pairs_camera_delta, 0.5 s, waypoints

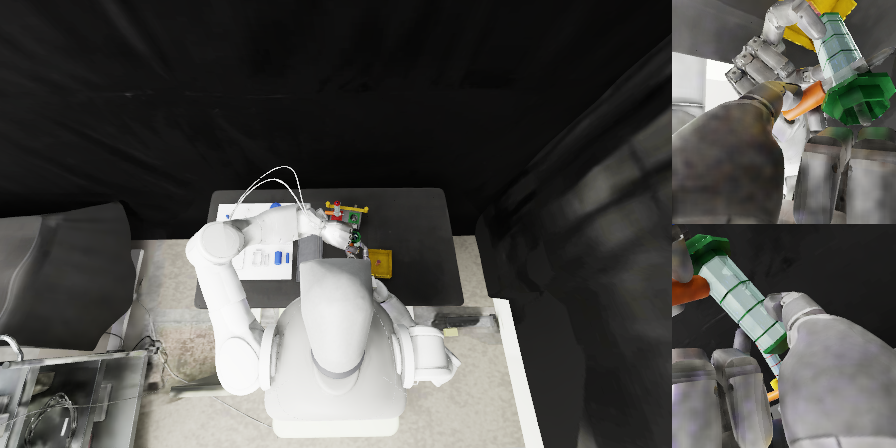R 81 75 1089, 7 -93 -36, 96 16 -23, 27, tips -40 -78 197, -39 -114 197, -19 -77 100, 0 -79 94, 19 -84 81. L 53 87 1039, 43 28 86, 87 11 -48, 13, tips -39 87 192, -38 108 194, -17 76 101, 2 78 95, 22 81 85. Camera 1268, -1 -37 -93

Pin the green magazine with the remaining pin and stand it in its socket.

R: position x=+0 y=+0 z=+0 grip=-27 thumb thumb_x=+0 thumb_y=+0 thumb_z=+0 index index_x=+0 index_y=+0 index_z=+0 ring ring_x=+0 ring_y=+0 ring_z=+0 | L: position x=+0 y=+0 z=+0 rotation rx=+0.0 ry=+0.0 rz=+0.1 grip=+15 thumb thumb_x=-3 thumb_y=-5 thumb_z=+3 index index_x=-2 index_y=+4 index_z=+2
